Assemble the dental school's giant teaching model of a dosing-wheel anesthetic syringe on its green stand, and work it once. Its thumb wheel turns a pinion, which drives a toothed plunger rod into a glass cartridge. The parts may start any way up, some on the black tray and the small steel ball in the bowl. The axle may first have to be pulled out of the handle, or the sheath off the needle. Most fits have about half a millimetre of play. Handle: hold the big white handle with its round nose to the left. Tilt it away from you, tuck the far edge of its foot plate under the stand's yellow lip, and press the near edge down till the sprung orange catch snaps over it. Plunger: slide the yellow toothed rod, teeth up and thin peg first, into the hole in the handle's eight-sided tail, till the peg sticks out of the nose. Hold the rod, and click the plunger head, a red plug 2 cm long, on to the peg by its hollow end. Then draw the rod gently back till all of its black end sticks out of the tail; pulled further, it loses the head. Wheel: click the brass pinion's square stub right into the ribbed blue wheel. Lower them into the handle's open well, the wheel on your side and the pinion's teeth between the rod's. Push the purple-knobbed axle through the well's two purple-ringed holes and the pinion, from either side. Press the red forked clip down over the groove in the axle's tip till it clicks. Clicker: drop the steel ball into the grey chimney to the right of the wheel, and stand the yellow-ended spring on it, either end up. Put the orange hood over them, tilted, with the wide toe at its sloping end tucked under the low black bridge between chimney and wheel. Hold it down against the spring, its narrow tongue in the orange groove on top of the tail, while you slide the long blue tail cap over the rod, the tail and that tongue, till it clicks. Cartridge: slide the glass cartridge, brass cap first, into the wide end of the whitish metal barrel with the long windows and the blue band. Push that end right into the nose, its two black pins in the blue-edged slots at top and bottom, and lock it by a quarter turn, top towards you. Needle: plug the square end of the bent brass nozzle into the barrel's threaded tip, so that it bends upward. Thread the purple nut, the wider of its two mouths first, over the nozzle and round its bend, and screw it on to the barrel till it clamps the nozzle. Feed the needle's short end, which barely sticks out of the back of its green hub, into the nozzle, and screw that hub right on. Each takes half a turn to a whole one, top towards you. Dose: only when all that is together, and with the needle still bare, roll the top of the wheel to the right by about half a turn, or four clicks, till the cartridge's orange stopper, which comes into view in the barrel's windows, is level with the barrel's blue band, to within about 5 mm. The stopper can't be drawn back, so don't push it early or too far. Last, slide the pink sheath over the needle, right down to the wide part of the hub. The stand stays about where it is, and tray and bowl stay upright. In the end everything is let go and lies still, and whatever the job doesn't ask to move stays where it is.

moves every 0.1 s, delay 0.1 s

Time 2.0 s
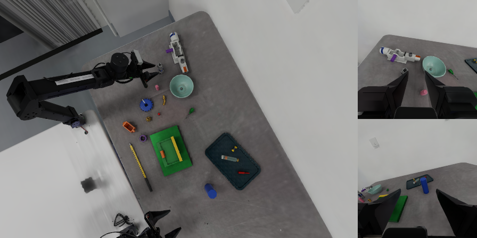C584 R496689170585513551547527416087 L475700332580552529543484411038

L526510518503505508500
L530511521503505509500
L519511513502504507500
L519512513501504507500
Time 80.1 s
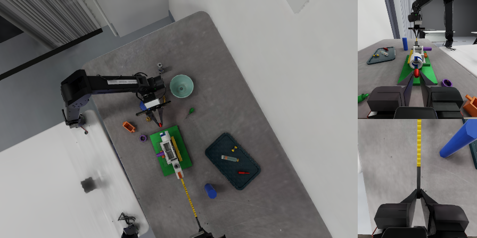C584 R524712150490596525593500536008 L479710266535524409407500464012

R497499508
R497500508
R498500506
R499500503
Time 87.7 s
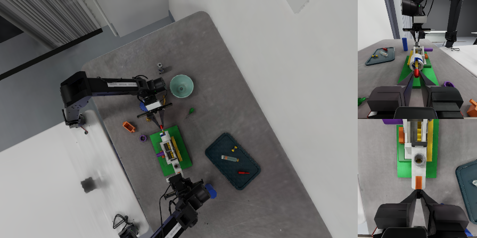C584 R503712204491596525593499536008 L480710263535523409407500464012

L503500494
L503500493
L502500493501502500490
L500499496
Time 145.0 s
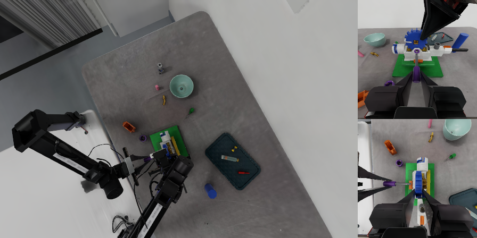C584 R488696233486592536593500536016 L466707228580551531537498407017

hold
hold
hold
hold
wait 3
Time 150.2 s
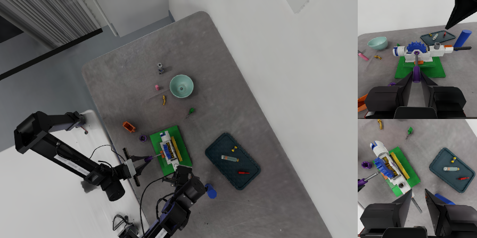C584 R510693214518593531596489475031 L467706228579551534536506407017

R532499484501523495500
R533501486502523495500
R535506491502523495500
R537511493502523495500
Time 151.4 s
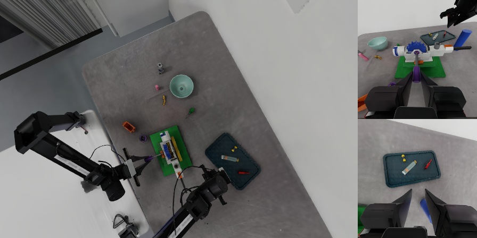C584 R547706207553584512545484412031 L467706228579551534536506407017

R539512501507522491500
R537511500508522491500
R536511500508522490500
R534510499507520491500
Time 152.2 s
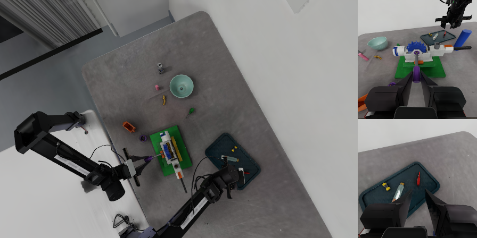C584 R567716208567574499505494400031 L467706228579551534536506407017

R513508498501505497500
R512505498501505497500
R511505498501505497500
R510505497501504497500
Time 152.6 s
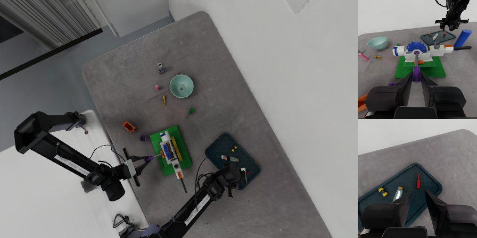C584 R571719208569573497500496400031 L467706228579551534536506407017

R510505497500504497500
R510505498500504497500
R507504498500503498500
R505501497500503498500
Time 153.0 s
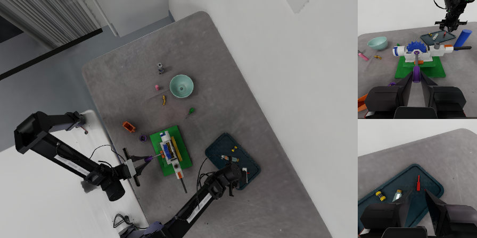C584 R573721208570572497498497400031 L467706228579551534536506407017

R505499498500502498500
R504500498
R504500498
R503500498
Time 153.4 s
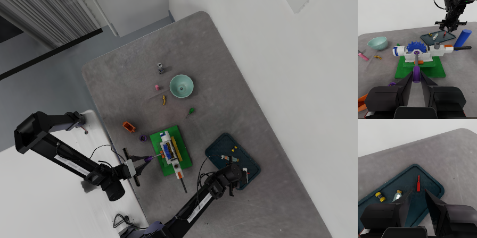C584 R573721208570571497498498400031 L467706228579551534536506407017

R503501497
R503501497
R503500497
R503501498
R502501498
R502501498
R503501497
R503501497
R502501498
R502501498
R502501498
R502501498
R502501498
R502501498
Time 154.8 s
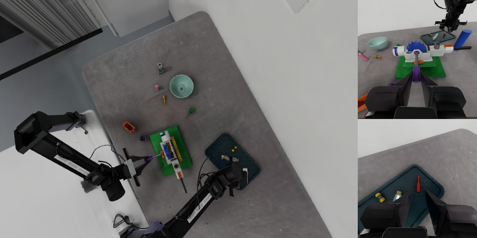C584 R573721208570571496497498400031 L467706228579551534536507407017

R502501499
hold
hold
hold
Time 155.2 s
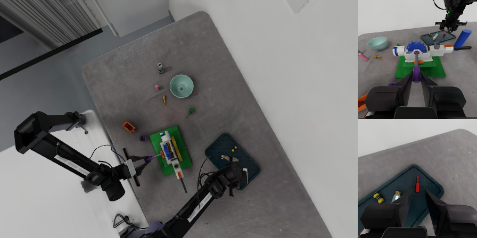C584 R574721208571571495496497400031 L467706228579551534536507407017

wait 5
L501500500
L503500501
L505500501
L507500502
L507500502
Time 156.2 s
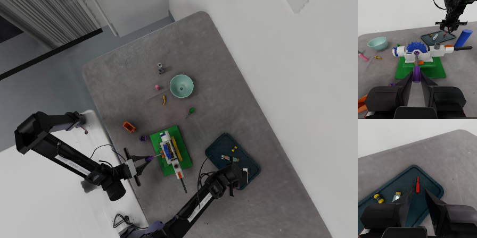C584 R574721208571571495496497400031 L468707229579551535536507407017

L508498502
L508496501500500500490
L508496501
L508496503
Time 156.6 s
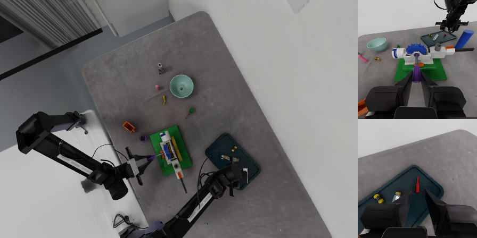C584 R574721208571571495496497400031 L470706230579551535536508407017

L509497503
L508497502
L509497502
L510497502
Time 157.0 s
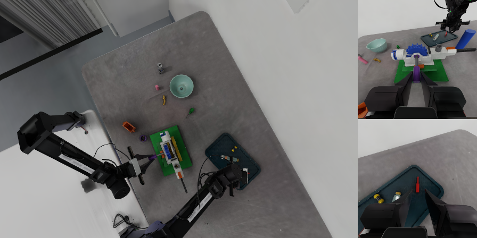C584 R574721208571570495496497400031 L472707230578551535536509407017

L509497502
L508497502
L509497503
L509497503
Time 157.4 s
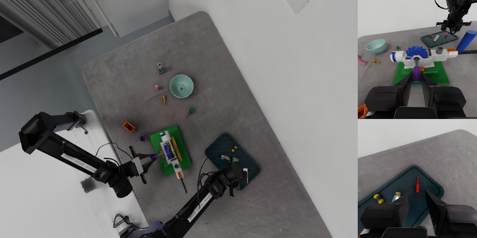C584 R574721208571570495496497400031 L474707231578551535536509407017

L509497502
L509497503
L508497502
L509497502
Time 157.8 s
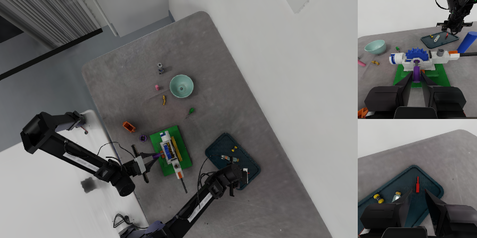C584 R574721208571570495496497400031 L476707232578551535536508407017

L510497503
L508497502
L508497502
L509498503
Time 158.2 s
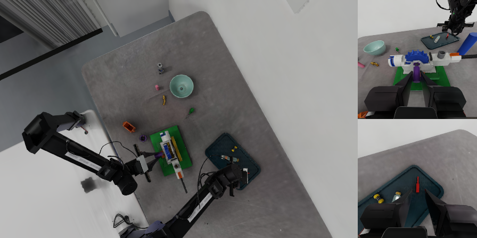C584 R574721208571570495496497400031 L478707233578551535536509407017

L509498502
L506497501
L504497501498499499490
L504497501
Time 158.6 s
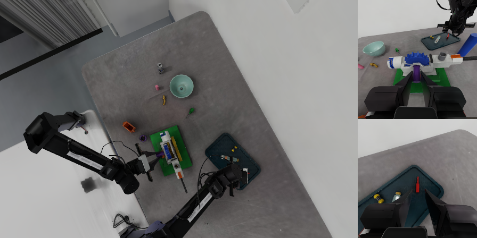C584 R574721208571570495496497400031 L480707234578551535536508407017

L504496502499499498490
L504496502
L503496501
L502497501
L501498500499500499490
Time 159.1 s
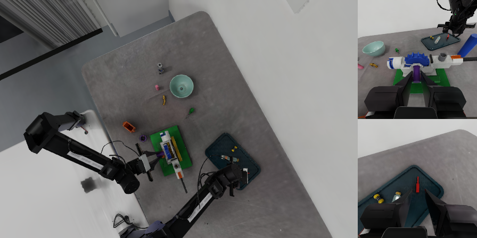C584 R574721208571570495496497400031 L480707234578551535536508407017

L502498500
L502498500
L501498500
L501498500
L501498500
L502498500
L501498500
L501498500
L501498500
L501498500
L501498500
L501498500
L501498500
L501498500
L501498500
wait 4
L501499500500500500514
L501499499500500500513
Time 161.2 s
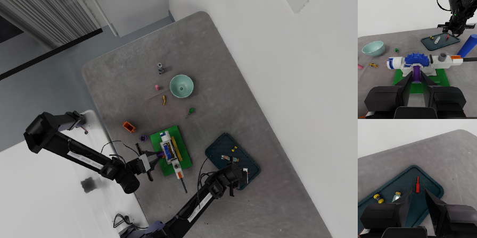C584 R574721208571570495496497400031 L480707234579551535536507407018

L500499499500500500510
L499502500
L498503500
L498504500
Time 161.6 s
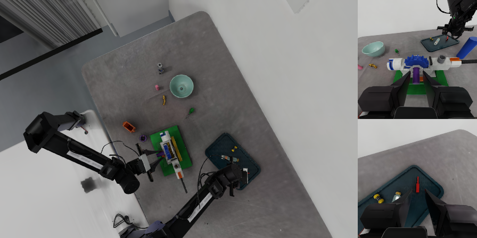C584 R574721208571570495496497400031 L481705234579550535537506407028

L498504500
L498504500
L498504500
L498504500
L498504500
L498504500
L498504500
L498503500
L499503500
L500502499
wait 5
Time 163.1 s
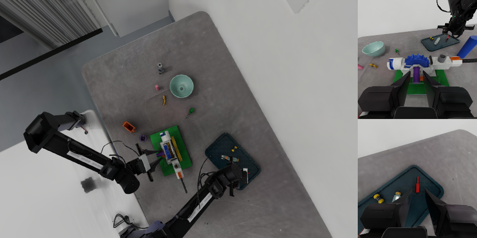C584 R574721208571570495496497400031 L481706234579551535537507407028

hold
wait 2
R503507500
R506513500500501500500
R506514500
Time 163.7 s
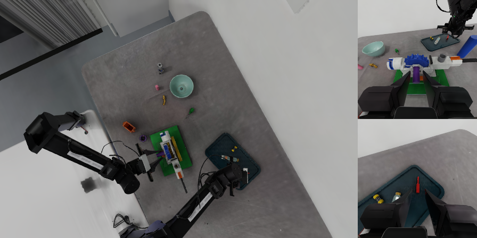C584 R574723208571570495496497400031 L481706234579551535536507407028

R505511500500502500500
R505508501
R504507500
R503507500
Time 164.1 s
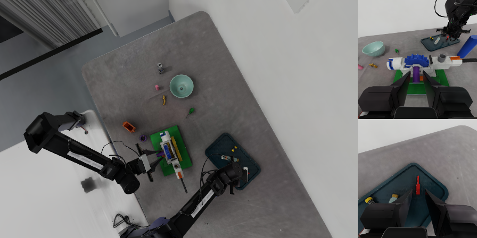C584 R576727208570571494494497400031 L481706234579551535536507407028

R503507500
R503505500
R503505500
R503504501
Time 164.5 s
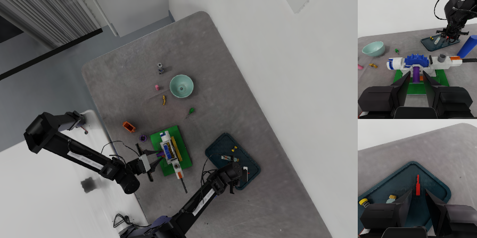C584 R577730208570571493494497400031 L481706234579551535536507407028

R502503501
hold
R500500500500500500469
R500500500500500500469
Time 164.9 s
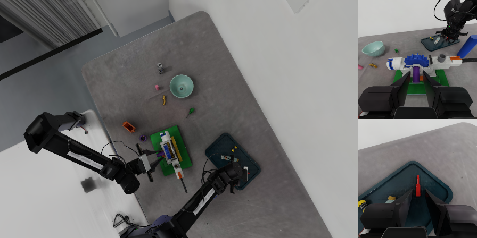C584 R577731208571571493494497400025 L481706234579551535536507407028

R500500500500500500482
R500500500500500500492
R500500500500500500492
R500500500500500500492
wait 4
R498485501503502501492 L491495497500501500500
R496470502506503502492 L483489493500503500500
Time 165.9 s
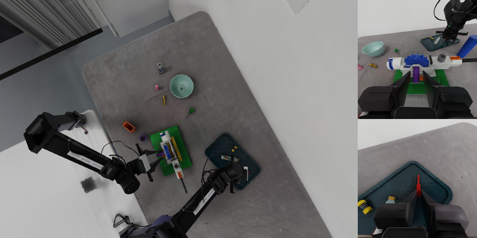C584 R577731208570571493493497400009 L480706233579551535536507407028

R495466502507502503492 L481487493
R491464504512504504492 L481480495500499500500
R486467505516506507492 L479474496500496500500
R482466506519507509492 L486478499500496499500
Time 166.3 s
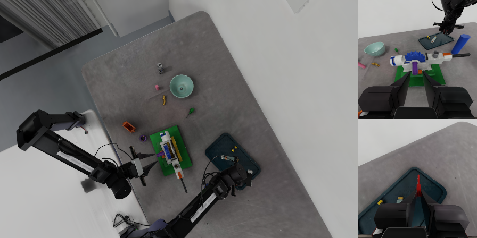C584 R576719209568574497488507401009 L474700229579552532533508406028

R481464507520506510492 L494490503501497499500
R480464506520506511492 L498499506501497500522
R478466506520507511493 L500499504501498499522
R474469508519507512492 L500498503501498499512
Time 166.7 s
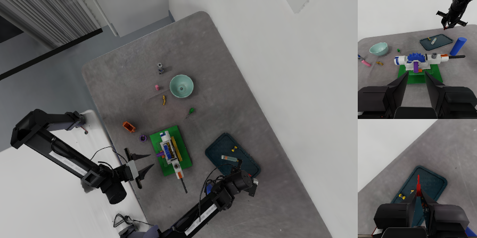C584 R570706211559580510477529407009 L471697229578552533535507407043

R470472510519507513493 L501498503
R465478512518506514493 L500498503
R462483514518506514492 L500498503
R459489516517506515492 L500498503
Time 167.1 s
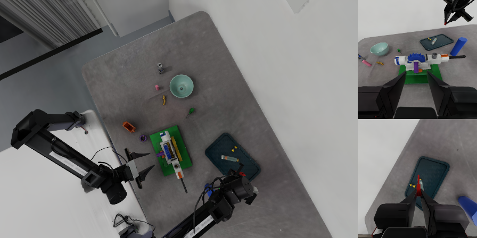C584 R560696215549584524463545419009 L471697229578552534535508407050

R458494515516506516493 L500498503
R458496514515505517492 L500498502
R458495515515505517493 L500498503
R459494515515506518493 L500499502
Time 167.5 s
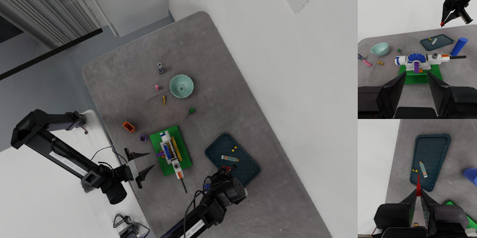C584 R546694220536586537448552432009 L471696229578552534536508407050

R458494515514506518492
R458494514513506519492
R458494514512505520493
R458494514511505521493
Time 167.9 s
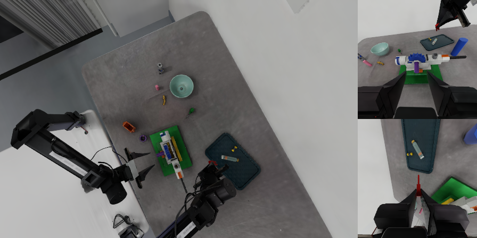C584 R532692226521584550432549446009 L471696229578552535536508407050

R458494513510505521493
R457494513509504522492
R457493513508502522492
R457493512507500523493
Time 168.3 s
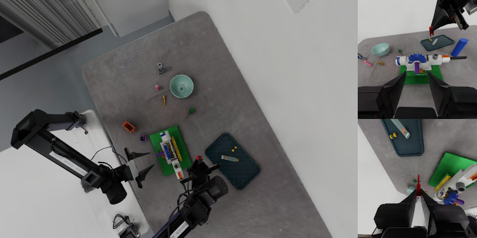C584 R518690231504581559418536456009 L471696229578551535536508407050

R457493512506499523492
R470495506503499516492
R472496506502501515492
R473496506502502515492
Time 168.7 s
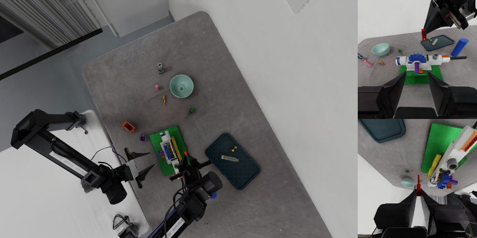C584 R506688236487576564411519458009 L471696229578551535536508407050

R471495507502502515492
R477499505502502512492
R483504503502502509492
R487505502501501506492
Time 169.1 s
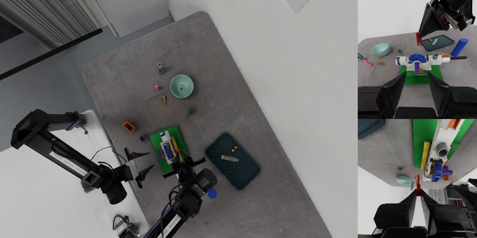C584 R499689238478573565408507462009 L471696229578551535536508407050

R489503502501501505492
R489501502502500504492
R489502502502500504492
R489502502501500504492
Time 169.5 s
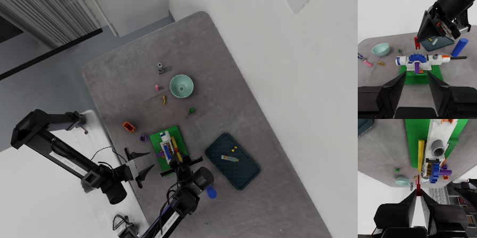C584 R496691239476571566407503464009 L471696229578551535536508407050

R489502501501500505492
R491500500501500504492
R493498500
R495497500
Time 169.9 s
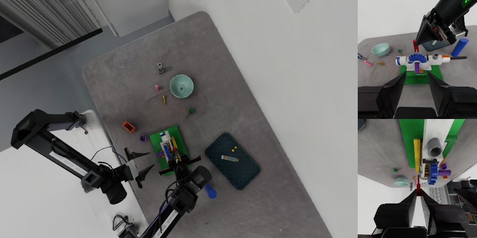C584 R495693240475571566406500465009 L471696229578551535536508407050

R495497499
R495497499
R494497499
R495497498
R495497499
R495497499
R493498498
R492499497500498502492
R491500497499497502492
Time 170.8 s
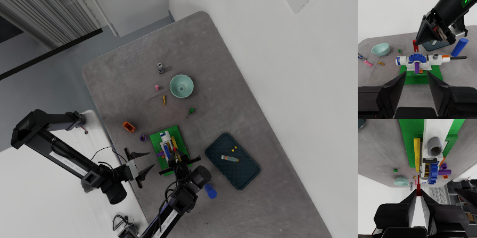C584 R495693240475570566406500465009 L471696229578551535536508407050

R490500496499497502492
R491499498500497502492
R493498498
R494498498
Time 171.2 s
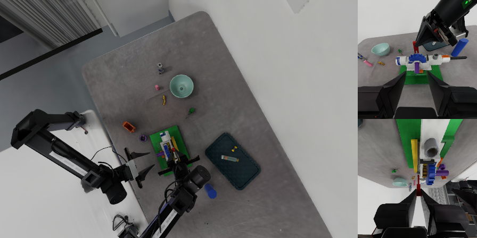C584 R493694239474571565407499463009 L471696229578551535536508407050

R494498499
R494498499
R494498499
R494498499
R494498498
R494499498
R495499498500498501492
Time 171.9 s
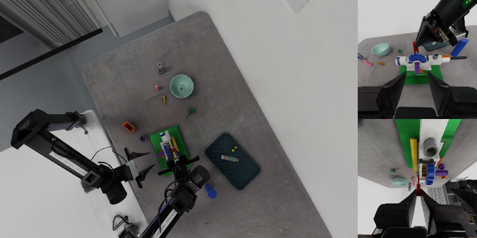C584 R493693239473571565407499463009 L471696229578551535536508407050

R496499498
R496499499
R496500499
R496502499
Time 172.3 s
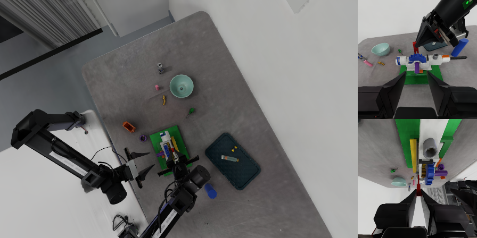C584 R493694239473571565407499462009 L471696229578551535536508407050

R496503499
R496504499
R496505499
R496506499
R496508499
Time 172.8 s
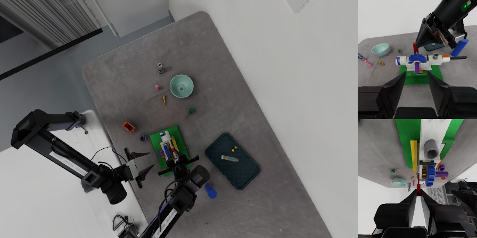C584 R493695239473571565407500462009 L471696229578551535536508407050

R496509499
R496510499
R496509499
R496507499
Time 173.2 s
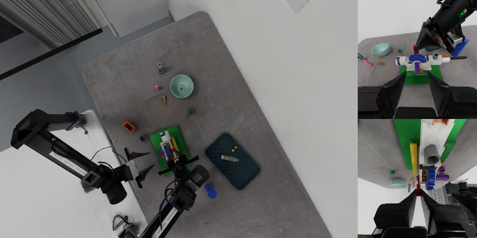C584 R493697239473571565407499462009 L471696229578551535536508407050

R496506498499499502492
R496508497497499502492
R496509496497500502492
R496509495496500502492
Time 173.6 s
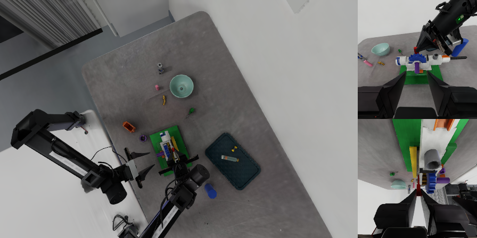C584 R493699239472571565408499462009 L471696229578551535536508407050

R496511494495500501492
R496513493494501502492
R496513493494501502492
R497513493494500502492
R496513493494500502492
R496510494496500501492
R496507495497500501492
R496505496498500501492
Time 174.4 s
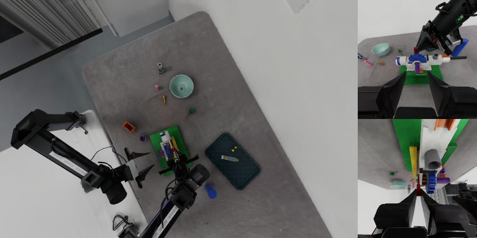C584 R493699239472571565408499462009 L471696229578551535536508407050

R496502497499500501492
R495500498500499501492
R496500499
R496500498
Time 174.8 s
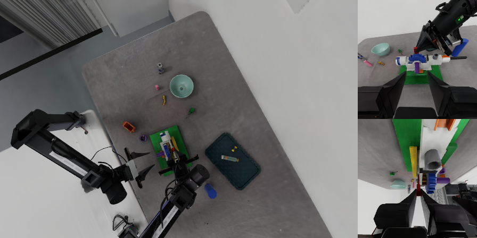C584 R493699239472571565408499462009 L471696229578551535536508407050

R496500498
R496501498
R496500498
R496500498
R496501498
R496501498
R496500498
R496500499500499501514
R496499499500499501511
R497499499500499501509
R497499499
R497499499
